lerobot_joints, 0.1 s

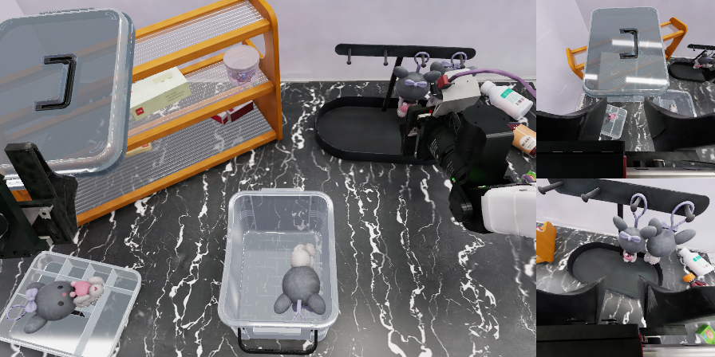R joints 9 112 57 43 -3 -1, 530 -222 106, 96 19 -22, 20 -98 2, 57. L joints -32 45 72 -48 -35 -13, 226 268 359, 95 9 -28, 9 -100 0, 69. Camera 4 0 705, 56 7 -83, 4 -100 -6
{"right_j1.pos": 8.7, "right_j2.pos": 112.2, "right_j3.pos": 56.6, "right_j4.pos": 42.6, "right_j5.pos": -2.8, "right_j6.pos": -1.5, "right_grip.pos": 62, "left_j1.pos": -32.1, "left_j2.pos": 44.6, "left_j3.pos": 72.0, "left_j4.pos": -48.3, "left_j5.pos": -35.2, "left_j6.pos": -12.5, "left_grip.pos": 75}

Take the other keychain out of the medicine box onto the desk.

{"right_j1.pos": 16.7, "right_j2.pos": 99.6, "right_j3.pos": 55.6, "right_j4.pos": 26.2, "right_j5.pos": 8.1, "right_j6.pos": 1.7, "right_grip.pos": 62, "left_j1.pos": -32.1, "left_j2.pos": 44.6, "left_j3.pos": 72.0, "left_j4.pos": -48.3, "left_j5.pos": -35.2, "left_j6.pos": -12.5, "left_grip.pos": 31}
